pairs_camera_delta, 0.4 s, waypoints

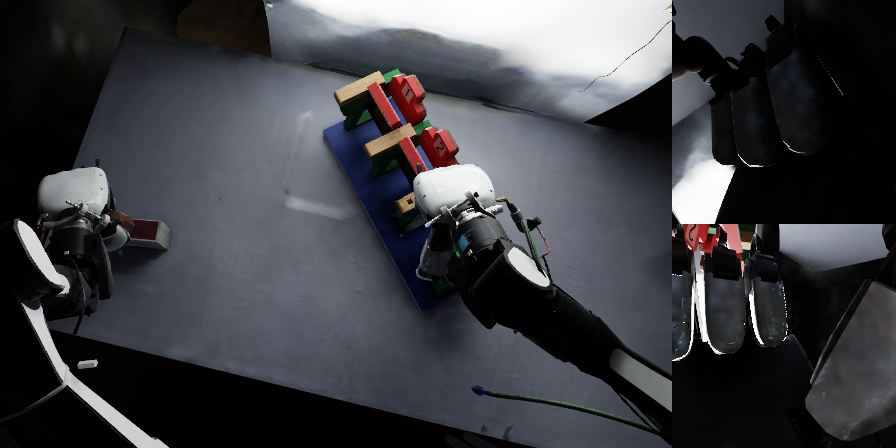R 127 20 782, -56 37 74, 0 90 -44, 78, tips 40 124 73, 45 19 81, 26 78 11, 41 75 -2, 54 74 -18. L -359 -6 906, 47 3 88, -37 -90 23, 28, tips 39 -98 75, 40 -43 78, 23 -72 15, 36 -75 1, 52 -72 -12. Camera 985, 0 -24 -97

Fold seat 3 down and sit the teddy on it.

R: position x=+59 y=+19 z=-6 rotation rx=+5.4 ry=+1.7 rz=+10.7 grip=+16 thumb thumb_x=-1 thumb_y=+4 thumb_z=+0 index index_x=-1 index_y=-5 index_z=+0 middle middle_x=+0 middle_y=+0 middle_z=+0 | L: position x=+0 y=+0 z=+0 grip=-28
